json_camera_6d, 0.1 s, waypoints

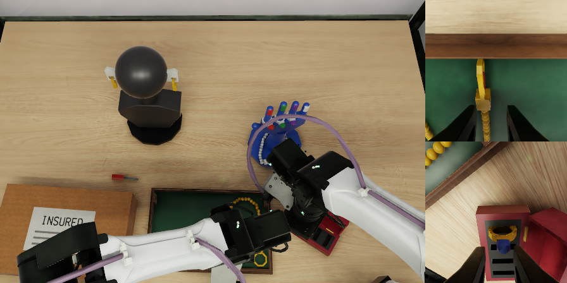R 186 165 820, 7 45 89, 59 -74 33, 24. L 28 217 818, -1 27 96, -100 -3 0, 27. Camera 871, 1 -40 -92
{"right": {"position": [0.186, 0.165, 0.820], "rotation": [-0.803, -0.504, 0.319, 0.592, -0.736, 0.329], "gripper": 0.024}, "left": {"position": [0.028, 0.217, 0.818], "rotation": [-0.033, 0.962, -0.270, -0.999, -0.034, 0.001], "gripper": 0.027}}

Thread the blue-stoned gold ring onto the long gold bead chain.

{"right": {"position": [0.185, 0.165, 0.833], "rotation": [-0.808, -0.487, 0.332, 0.584, -0.740, 0.333], "gripper": 0.024}, "left": {"position": [0.032, 0.223, 0.826], "rotation": [-0.017, 0.963, -0.269, -1.000, -0.018, -0.003], "gripper": 0.026}}
